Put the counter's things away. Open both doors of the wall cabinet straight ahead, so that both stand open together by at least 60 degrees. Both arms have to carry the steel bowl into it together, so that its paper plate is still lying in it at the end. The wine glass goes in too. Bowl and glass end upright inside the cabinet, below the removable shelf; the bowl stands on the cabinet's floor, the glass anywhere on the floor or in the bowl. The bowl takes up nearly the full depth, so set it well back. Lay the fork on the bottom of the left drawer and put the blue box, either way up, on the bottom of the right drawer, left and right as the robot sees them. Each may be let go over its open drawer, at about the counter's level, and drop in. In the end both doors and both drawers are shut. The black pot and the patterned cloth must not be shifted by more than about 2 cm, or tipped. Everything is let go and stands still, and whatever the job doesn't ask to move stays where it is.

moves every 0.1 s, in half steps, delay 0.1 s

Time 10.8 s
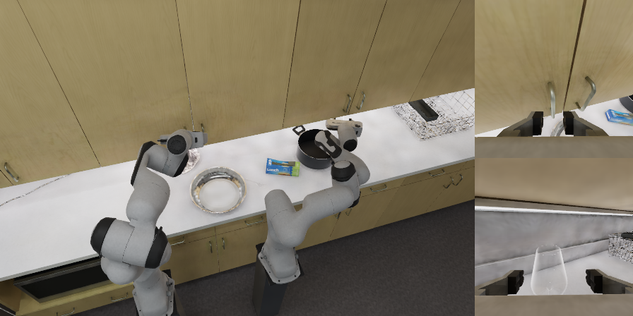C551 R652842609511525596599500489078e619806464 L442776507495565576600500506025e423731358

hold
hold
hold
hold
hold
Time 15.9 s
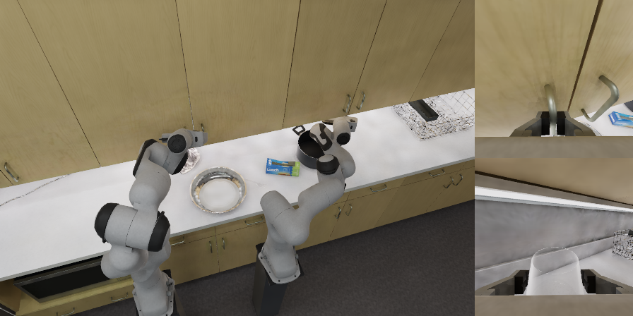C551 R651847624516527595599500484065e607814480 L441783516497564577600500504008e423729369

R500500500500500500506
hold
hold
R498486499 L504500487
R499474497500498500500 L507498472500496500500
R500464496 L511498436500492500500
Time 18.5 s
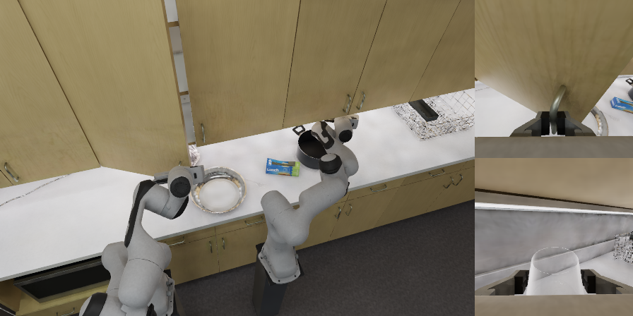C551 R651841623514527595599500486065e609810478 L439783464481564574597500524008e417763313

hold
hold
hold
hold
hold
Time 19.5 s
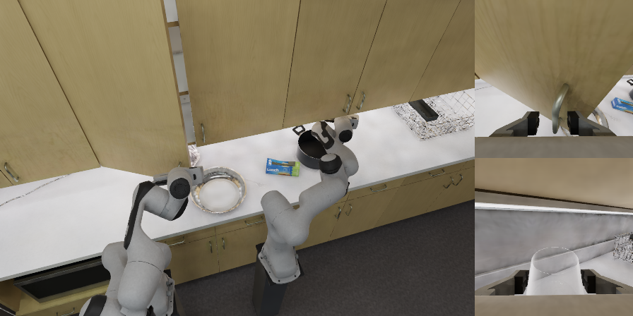C551 R651841623514527595599500486065e609810478 L438783463480564574597500525035e417765312

R517496475500498496500 L531436444501484503500
R533490440498496490500 L551422445503482517500
R543486410498494486500 L565416453505482531500
R548476377497492483500 L576418477506480552495
R545466355496490480500 L580418501504476566495
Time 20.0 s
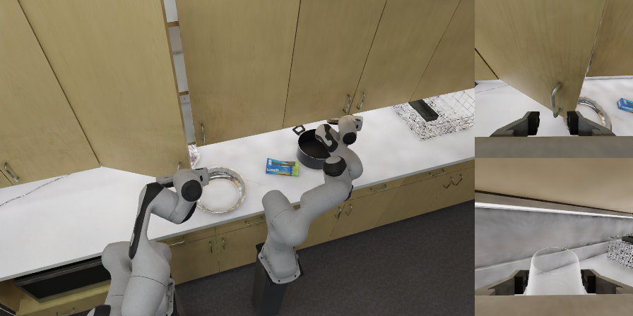C551 R657840617515527595599495486065e614808472 L443774454468562572594510533032e420772309

R528452345497488483500 L582420528502474574491
R510442341498486486500 L583424549498474577491
R486428345498484490500 L580428570492474576495
R467420351496484494500 L574432582486474575495
R444414362495482497500 L560432593482472574493
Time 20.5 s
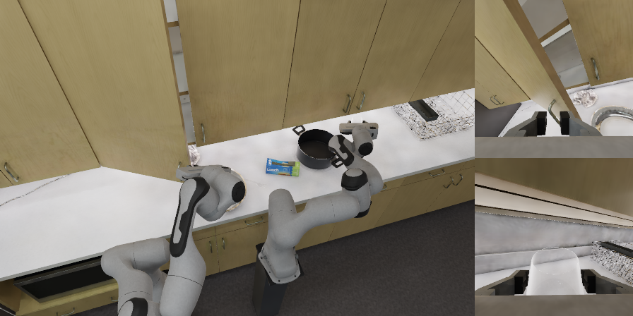C551 R667830591513526596599488490065e625799446 L455763456433535565572550548013e441774316

R428408372492480498500 L548432599479468572495
R406408386491480500500 L530432599477464567500
R393408395492480503500 L515432598478462560496
R378414408492482507500 L498432588477460553500
R371420418491482509500 L484434579477458547500
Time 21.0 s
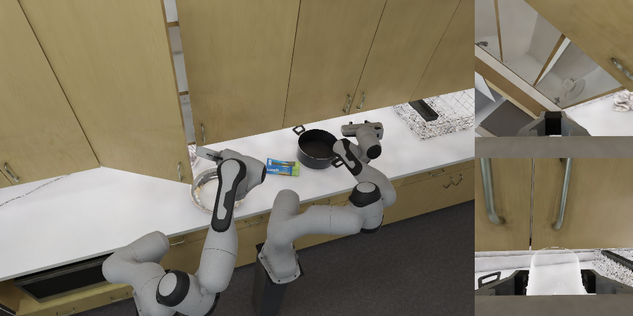C551 R655809569502526596599487502065e626785419 L459753473409501542525581552000e466773339

R365426426491484514500 L469432560479454539500
R364430432490484515500 L457432548484452534506
R364436437490486515500 L457434528487456527500
R364438441490488515500 L464436516491462522500
R363442443490488517500 L479438499495470515500
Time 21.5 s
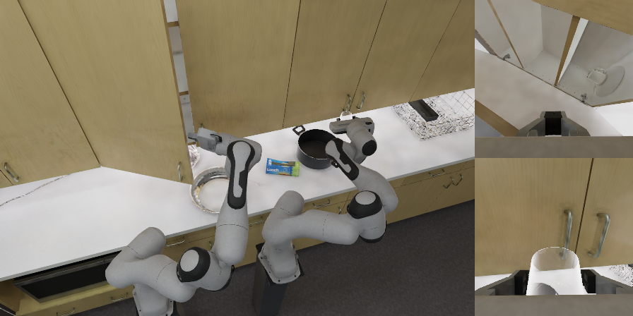C551 R633793559490528595599492512065e620776405 L449744480403484516493588547000e476774356

R363444447490490517500 L492440489498476513500
R362446449488490516500e440436445 L501442479503482508500
R364448450489492514500 L505440471505486507500
R363450452487494514500 L502436454509486504500
R365452453488494512500 L497432441510484503500
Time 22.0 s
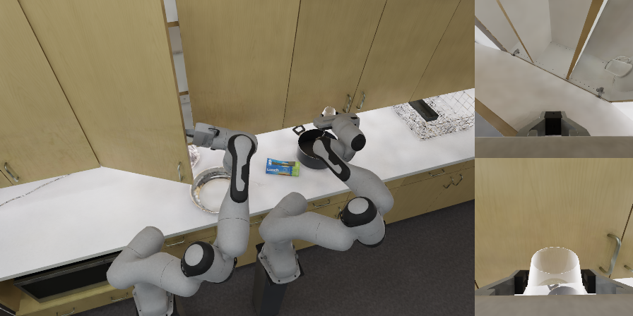C551 R607779551479530593598500522065e612767395 L446737476403478501481587546000e478775361

R365456453489496510500 L492428421513484500500
R366456455489496510500 L485422402514484498500
R368458456489496508500 L480422390516486494500
R368460456489498508500 L473424385514490494500
R370460457492498507500 L463428384513494491500
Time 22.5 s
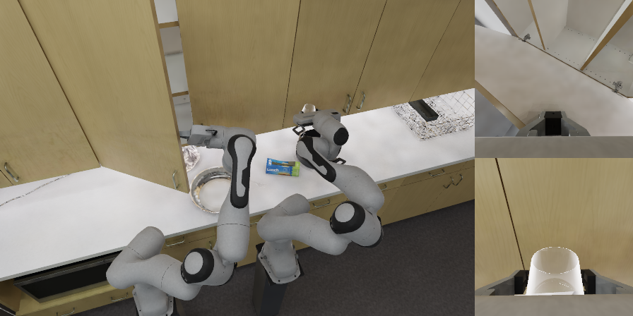C551 R580768543473535590596504528065e602759388 L443726461403480487476582552000e477777357

R370460457493500505500 L455432387512498488500
R371462455494500504500 L447434390512502488500
R371462455494502504500 L443436393511506486500
R371464455495502502500 L439438397510510485500
R370466457495504502500 L435438400510512485500
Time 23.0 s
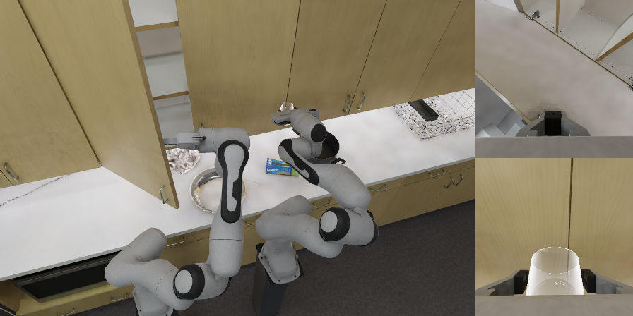C551 R552760534470537588595504531065e591753382 L435714441402489484482578560000e473777346

R370468457 L430440406510516483500
R370468457496504503500 L425440411510520483500
R371470455498506504500 L419440414512524484500
R371472455498506504500 L417442420512526484500
R371474455499508506500 L412444424514528485500
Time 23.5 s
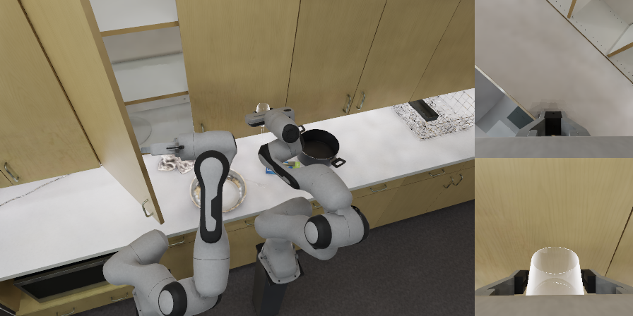C551 R525754525471540587595501531065e579748378 L423704422400503491497573569000e464776334

R371474455499508506500 L409444427517528484500
R370474457501508507500 L404446432519526485500
R367470458501510507500 L401448434519526485500
R366468460503510508500 L395452441520524485500
R363468463502510510500 L394454444522524486500
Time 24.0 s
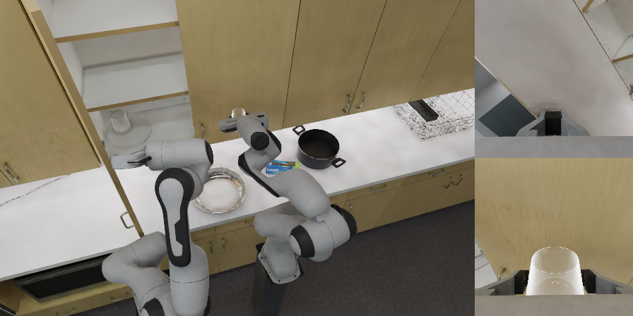C551 R495752514475539588596500527065e565746373 L404694405402518508518560578000e453775323

R359468465504510511500 L393458451522524486500
R356468468504510511500 L393460455522522486500
R353470474506510512500 L397464461522522486500
R349470478506510512500e388494502 L400466467524522487500e433486468
R347472491507510512500e378496510 L405468472523522489500e432486470
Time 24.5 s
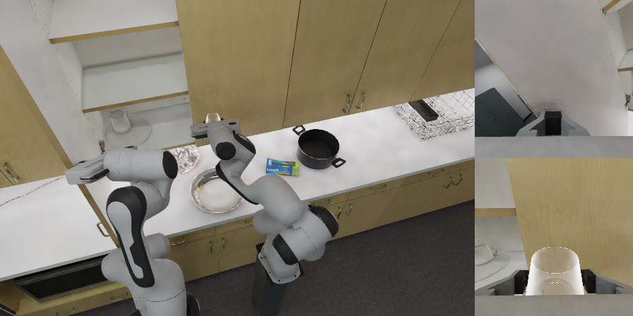C551 R468751505479536591597501523065e549746372 L385689394406527523533545583000e444775317

R343472502508510511500 L408468478525522490500
R349474518510508507500 L415470483525520490500
R356474531510508507500 L420472486525518490500
R366474548509506504500 L427472491522516491500
R370474562510506503500 L432474494521514493500
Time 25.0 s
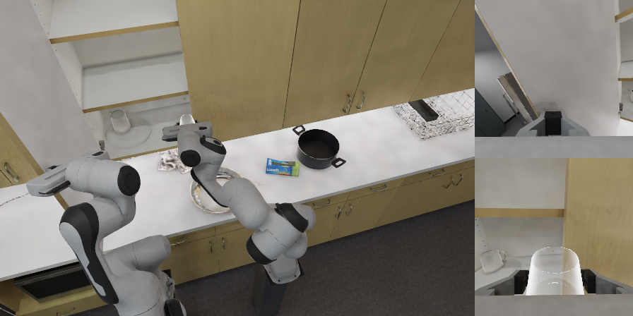C551 R442752506484529594598499517065e527746375 L369687389412530537546531583000e435775312

R379474577509506500500 L435474497521514493500
R383476586509506500500 L436474500521514493500
R394480595505504503500 L444476502519512493500
R401482603505502504500 L451476505517512493500
R416486600500500509500 L467478509513508495500
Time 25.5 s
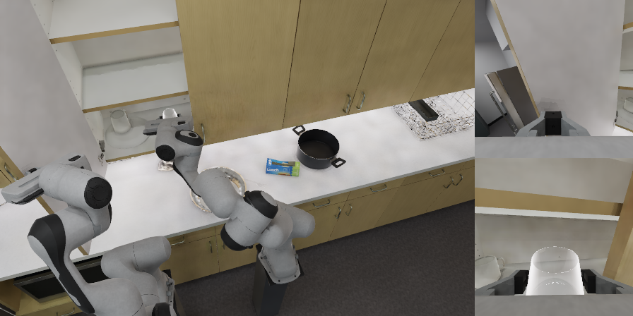C551 R423755521489526596599494513065e507747388 L359686386416531545553521582000e429775310

R430488595497500512500 L480478510510506498500
R443486572497500512500 L488478512507504499500
R451486552498500513500e465504559 L492480512
R458486533499500511500e470510539 L492480512
R460492518500500509500 L492480512
